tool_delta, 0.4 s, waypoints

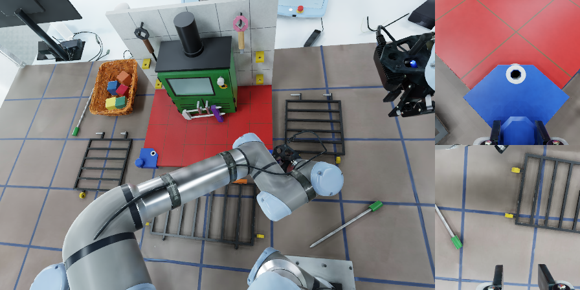R 316 505 283, 0 100 0, -4 0 100, 35. L 69 825 252, -31 87 38, 75 -2 66, 35. Camera 895, -15 91 38, 99 16 0

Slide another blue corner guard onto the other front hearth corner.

R500500500500500500501 L507500502500500500465
